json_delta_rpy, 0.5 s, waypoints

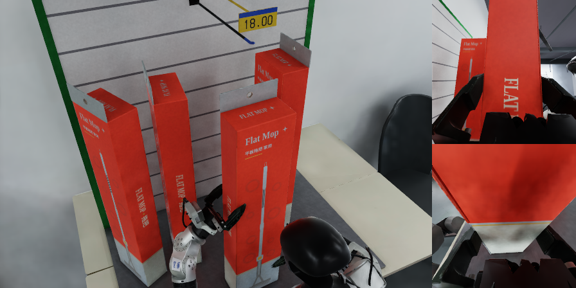R 273 -32 106, -3 97 -26, 100 3 -2, 74. L 265 82 416, 8 -78 62, -99 -10 0, 82. Camera -360 359 1104, 74 -28 -61, -38 -93 -3

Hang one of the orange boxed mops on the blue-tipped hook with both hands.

{"right": {"position": {"x": -0.1, "y": -0.1, "z": 0.0}, "rotation": {"roll": -0.1, "pitch": 0.0, "yaw": 0.0}, "grip": 0.72}, "left": {"position": {"x": 2.0, "y": -9.8, "z": -5.3}, "rotation": {"roll": 0.5, "pitch": 1.0, "yaw": -3.0}}}
